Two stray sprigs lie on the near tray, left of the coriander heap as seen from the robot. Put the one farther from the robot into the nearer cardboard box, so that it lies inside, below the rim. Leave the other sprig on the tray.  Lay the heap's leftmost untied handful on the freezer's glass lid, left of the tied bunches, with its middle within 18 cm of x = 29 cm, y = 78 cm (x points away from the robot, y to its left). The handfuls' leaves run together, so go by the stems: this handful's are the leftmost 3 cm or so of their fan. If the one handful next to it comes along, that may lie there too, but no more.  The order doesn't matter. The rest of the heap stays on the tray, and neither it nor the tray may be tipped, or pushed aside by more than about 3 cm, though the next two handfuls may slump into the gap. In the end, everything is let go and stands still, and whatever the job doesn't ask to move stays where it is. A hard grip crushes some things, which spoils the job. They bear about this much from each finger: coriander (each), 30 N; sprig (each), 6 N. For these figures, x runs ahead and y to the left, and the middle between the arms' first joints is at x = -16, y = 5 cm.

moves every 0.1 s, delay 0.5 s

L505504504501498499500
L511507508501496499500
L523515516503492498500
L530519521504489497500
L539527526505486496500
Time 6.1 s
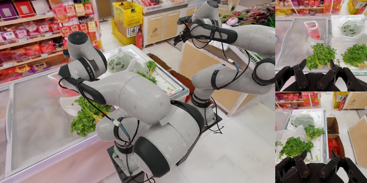C546 R572636510473587543586502550089e639590372 L418638414474587541586502552089e516591298

L544530529505484496500
L549532530505483496500
L549532528506483495500
L549533526506483495500
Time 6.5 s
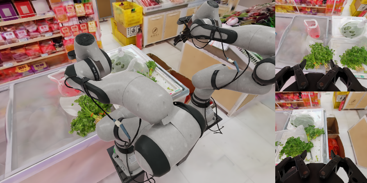C546 R572636510473587543586502550089e639590372 L425643419473587541580497560089e517592298

L549535525506483495500
L550535523506484496461
L551535521505485496461
L551535519505485496463
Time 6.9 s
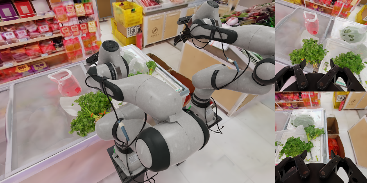C546 R572636510473587543586502550089e639590372 L444656430469586540562486577089e519593298

L552535518505485495474e518494526
L551536516505485496484e523500526
L550537514504485496495
L552536513505486496500
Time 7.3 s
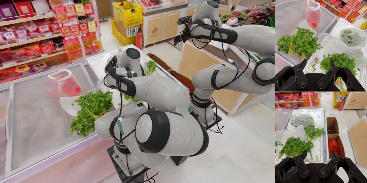C546 R572636510473587543586502550089e639590372 L465670439466585539541476588076e520590302

L551536512505486495500
L544532508504488497500
L538528507503490497500
L526518505502492498500
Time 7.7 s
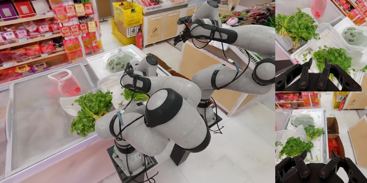C546 R572636510473587543586502550089e639590372 L486685445463585537519468593050e526589311

L517513503502495499500e514515503
L507505502e508511499
L502503500
hold
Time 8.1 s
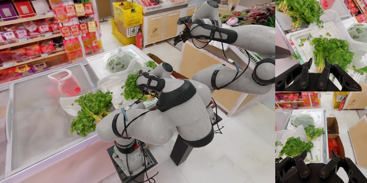C546 R572636510473587543586502550089e639590372 L505698448462585536501462592050e533592318

hold
hold
hold
L497507503500500499483
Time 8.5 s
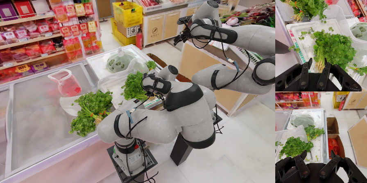C546 R572636510473587543586502550089e639590372 L509701449461585536496460592050e537596319

L494515506500500500483
L488528510500501500485
L485535513
L486535513
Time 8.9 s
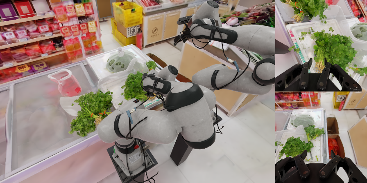C546 R572636510473587543586502550089e639590372 L509701449461585535496460592050e538596320

L488530513
L492525511
L492523509
L493518507
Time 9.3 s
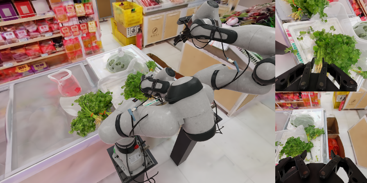C546 R572636510473587543586502550089e639590372 L505711451461585535497460592033e540595329

L496514506
L497512504
L497512504
L497508502
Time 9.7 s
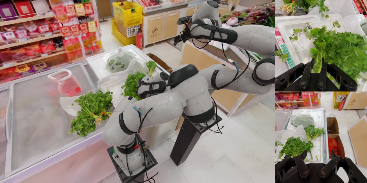C546 R572636510473587543586502550089e639590372 L500721456461585535497460592033e543596344

L498503501
hold
hold
hold
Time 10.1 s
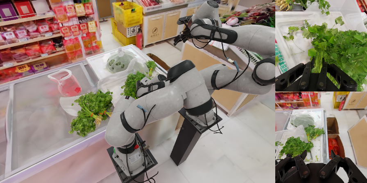C546 R572636510473587543586502550089e639590372 L498726458462585536497460592033e544597352

hold
hold
hold
hold
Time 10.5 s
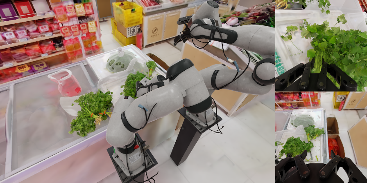C546 R572636510473587543586502550089e639590372 L498727458461585536497460592033e544597354

L500500500500501500485
L500500500500501500485
L500500501500500500487
L499500501500500500495
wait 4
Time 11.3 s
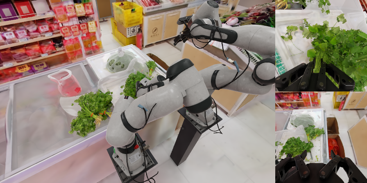C546 R572636510473587543586502550089e639590372 L498727458462585536497460592022e544597354

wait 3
L500493500
L499485499
L498476498
L497474495
L492465497
L489457498
L488453497
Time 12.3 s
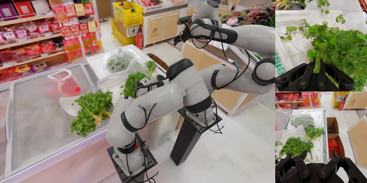C546 R572636510473587543586502550089e639590372 L498724459462585536498460592021e543596352

L489455496
L491466496
L494476497
L498490498
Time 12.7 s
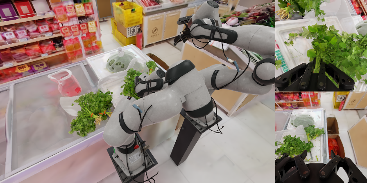C546 R572636510473587543586502550089e639590372 L494711459461585537498459591021e540592343

L498496498
Le503504497
Le503504497
hold
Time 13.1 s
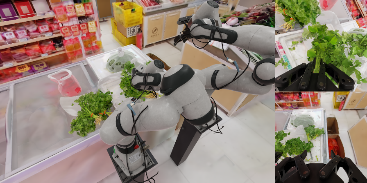C546 R572636510473587543586502550089e639590372 L491697459462585536498460592021e537589334

L502500499
hold
hold
hold
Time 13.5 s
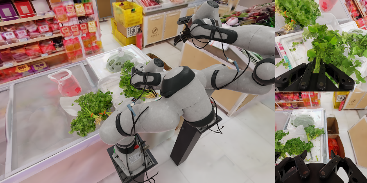C546 R572636510473587543586502550089e639590372 L490696459462585536498460592021e537590332

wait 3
L491498498
L482496497500502500500
L463492495500505500500
L453490493500506499500
L440487490500507499500
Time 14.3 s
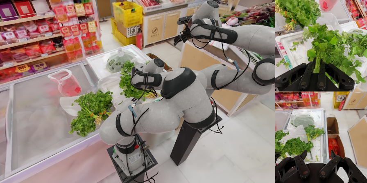C546 R572636510473587543586502550089e639590372 L491696458462585536497460592021e537589332

L438486490500508499500
L437487487500508499500
L437489484500508500500e456472511
L439490480501508500500
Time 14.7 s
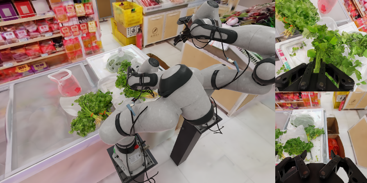C546 R572636510473587543586502550089e639590372 L477693456463585537502461592021e531584334

L439492476501507500500
R493502495 L440496471500506499500
R485504490499500499500 L441497469500505499500
R470508480498499498500 L443499467500505500500
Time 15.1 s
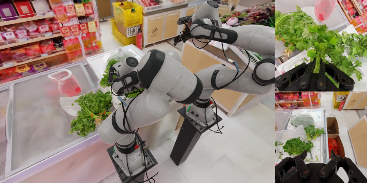C546 R572636510473587543586502550089e639590372 L451687451467585541512461591020e516572339

R461511474497499498500 L444500465500505500500
R452514468496499498500 L443501464500505500500
R448515465496499498500 L442500464501505500500
R445515464496499497500 L441500465500505500500e478496506
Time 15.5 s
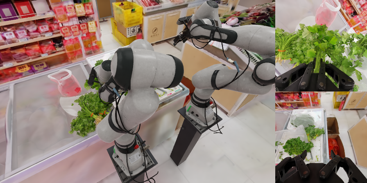C546 R569636508474587542586502550089e639590373 L425685439471585543519461590020e499565338

R445514465496499497500 L441501465500505500500e479496512
R445514466496500497500 L441500465500504499500
R445514466496499498500 L441500463500504500500
R445514465497499498500 L442501463499505500500
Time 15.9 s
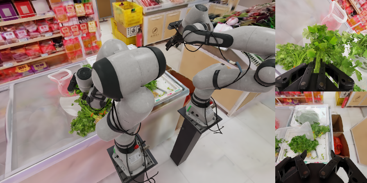C546 R551642495476590537585501552089e640587376 L402685424474585546525460588020e487563336

R446515465496499498500 L441500464500505500500
R446516465496499497500 L440504463499505500500
R446518465496499497500 L441506463499505500500
R447522467496499497500 L446516467500505499500
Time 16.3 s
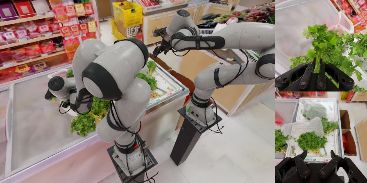C546 R528648480479592532584500554089e635579384 L379685409477585547530460586020e477562339

R448527468496499497500 L450524470500505499500
R451532472496500497471 L461534476
R452536473497500498471 L468537482
R456541475498499498474 L478543487
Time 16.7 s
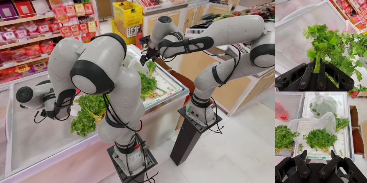C546 R507655466482595526583500556089e622570393 L355685393480585548537461584020e463563347

R458545476499499499484 L480547488
R461550479499500499494 L486548492
R463552481 L489545495
R469549485499500499500 L494533498
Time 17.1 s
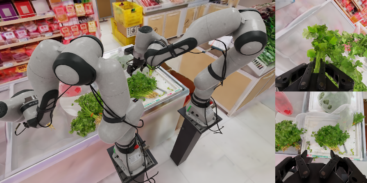C546 R487667452486597520583500557076e604564406 L339697383483586549540460583020e444570359

R473544488 L496523498
R482530492 L498516498
R487519493 L499517498
R495507498 L499520498
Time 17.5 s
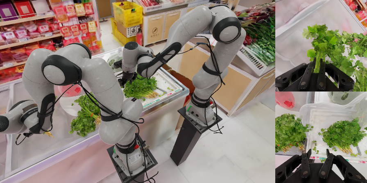C546 R472688443487598518582500557060e584565426 L334716380483585549540460583020e431578366

R498502500 L498518499
L498511498
L499505498
L499501498
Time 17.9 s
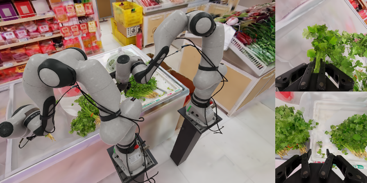C546 R464702438488598517582500558060e570572444 L333724380483585550540460582020e425583368

L500502498
L500502498
L501502499
hold
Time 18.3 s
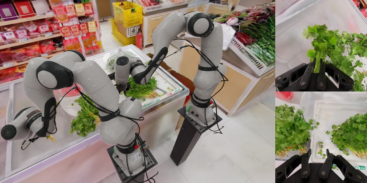C546 R463702438488598518582500557060e569573445 L333728380483585549540460582020e422586369

hold
hold
hold
R498509502 L500500500500500500515
R497517504 L500500500500500500515
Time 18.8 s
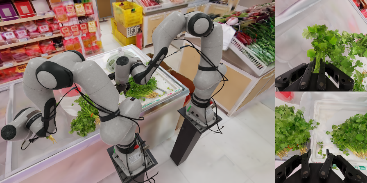C546 R463702438488598518582500557060e569573445 L333728380483585549540460583020e422586368

R494532506 L500500500500500500515
R491539508 L500500500500500500511
R492536507 L501493496
R493529506 L503486492
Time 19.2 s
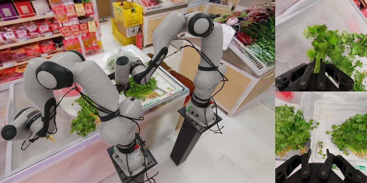C546 R463703439488598518582499557060e567574446 L333728379483585549540460583020e422586368

R495521505 L505478488
R495521503 L507475487
R496518502 L507470487
R496515503 L508464486
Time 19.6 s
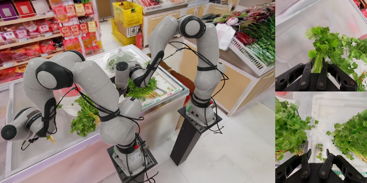C546 R461717441488598518582499557060e561579450 L333728379483585549540461583035e423585368

R497513502 L509454485
R497513502 L510449483
R497509501 L509449483
R498503501 L510454484
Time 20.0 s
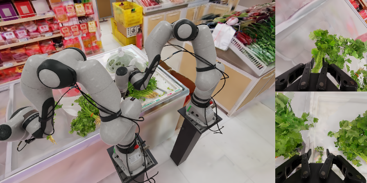C546 R460725443488598518582499557060e556585453 L334718374483585549540461583034e429579363

L508469489
L506479494
L503493498
L502498501
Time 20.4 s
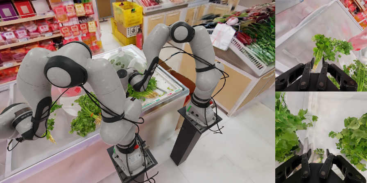C546 R460729444488598518582499557060e553587454 L336698367482585549540461583034e440571356

L502500501
L501500501
hold
hold
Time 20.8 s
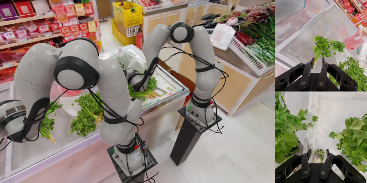C546 R459729444488598518582499557060e553588454 L338688363483585549540461583034e448567351

R500500500499500500489
R500500500499500500489
R500501500499500500492
hold
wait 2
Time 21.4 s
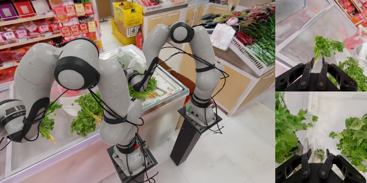C546 R459729444488598518582500557058e553588454 L338688363483585549540461583034e448567351

hold
hold
hold
hold
R497496504503501502500
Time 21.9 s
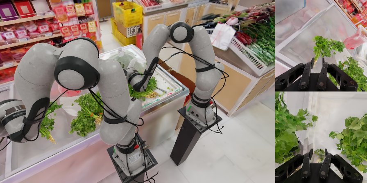C546 R459729444488598517582500557049e553588454 L338688363483585549540460583034e448567351

R495492509507502504500
R493488513511503507500
R494487512513503508500
R495486513515503510500
R495485513517504511500
R496485511516504510500
R496486508515503509500
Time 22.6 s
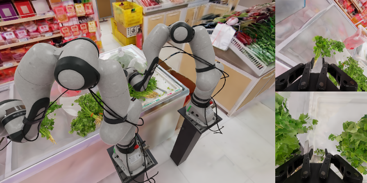C546 R457727447484596525583500556049e553586451 L338688363483585549540460583034e448567351

R499483506505501504500
R502479504497499499500
R506465503487497492500
R509458500484496489500
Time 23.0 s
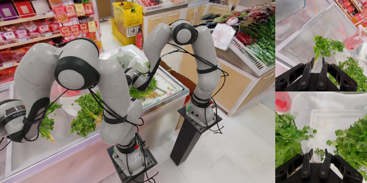C546 R455721451473585545586500551049e554582443 L338688363483585549540460583034e448567351

R508471497488498492500
R509474497489498492500
R510473494486497490500
R507466500486497491500
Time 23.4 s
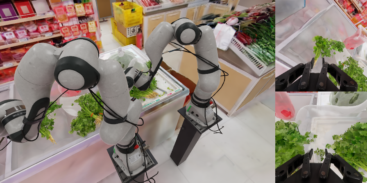C546 R455713453473586544585500552049e558579441 L338688363483585549540460583034e448567351

R506474500492498494500
R504496494496499497500
hold
hold
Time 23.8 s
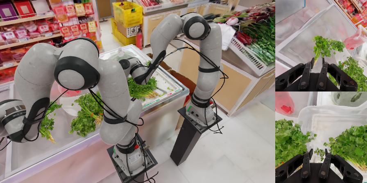C546 R458701452484596524583500556049e567573441 L338688363483585549540460583034e448567351

hold
hold
hold
hold
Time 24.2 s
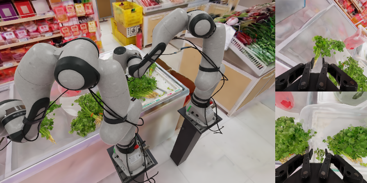C546 R460694452488598517582500557049e571571441 L338688363483585549540460583034e448567351

R503490503
R506482506
R514464512499499501500
R520456515
R531456522499498501500
R538464524499498501500
R547481531498498502500
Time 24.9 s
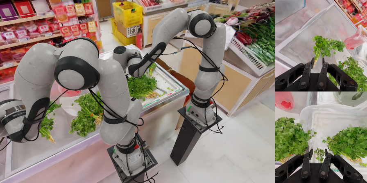C546 R460691453488598517582500557049e574569438 L338688363483585549540460583034e448567351

R553490536498498502500
R556499537498498502500
R556500537498498502500
R556500536498498503500
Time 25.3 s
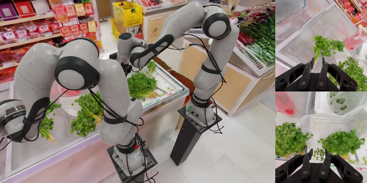C546 R471674461487598516581501559049e587564427 L338688363483585549540460583034e448567351

R556500537498498503500
R556500537499498503500
R556500537
R556500537499498502500
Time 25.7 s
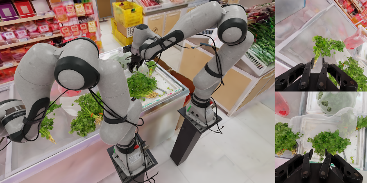C546 R494671477485598514580504560049e601562415 L338688363483585549540460583034e448567351

R556500537498498502500
R556500538498498502500
R556499539499498502500
R556499538499498502500
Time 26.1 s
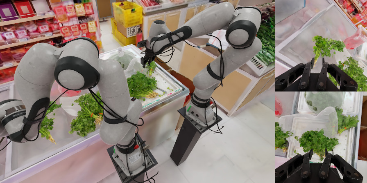C546 R517671493482598512578507562049e610563410 L338688363483585549540460583034e448567351

R557500537499498502500
R556501538498498502500
R555503539498498501500
R554508540498498501500
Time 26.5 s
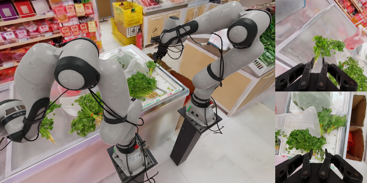C546 R541671509479597510577510563049e614563410 L338688363483585549540460583034e448567351

R554511539499498502500
R553520537499497503500
R551524537498497503500
R547534535498498502500
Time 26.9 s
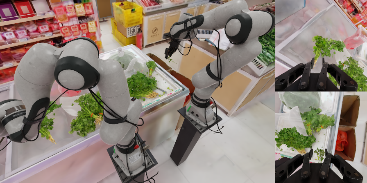C546 R564672525477597507575513564049e615563415 L338688363483585549540460583034e448567351

R543539534498498502500
R537549529
R533554527
R524560521
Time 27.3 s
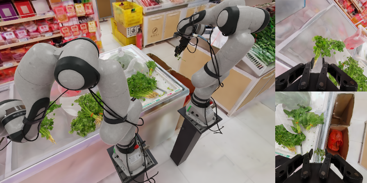C546 R587679540474596505573516566049e612562430 L338688363483585549540460583034e448567351

R520563517
R514565513
R510567511
R504568508
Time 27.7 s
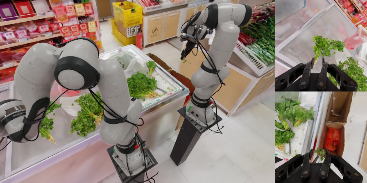C546 R604698551473596502572519567049e604567453 L338688363483585549540460583034e448567351

R502568506
R501568504
R501568504
R500568504
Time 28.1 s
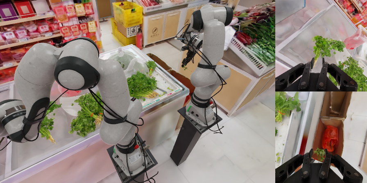C546 R611725556473596501572519567049e599580475 L338688363483585549540460583034e448567351

R501569504
R501569504
R501569504
R501569504
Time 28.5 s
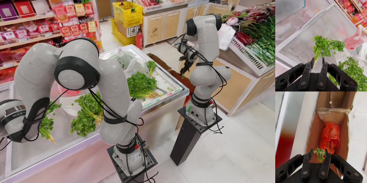C546 R611754556473596501571519567049e599598491 L338688363483585549540460583034e448567351

R501569504
R501560505
R501551505
R501540505
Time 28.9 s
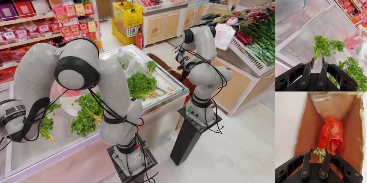C546 R611782556472596501571520567049e602620502 L338688363483585549540460583034e448567351

R501536503
R502531502
R501527502
R501521503
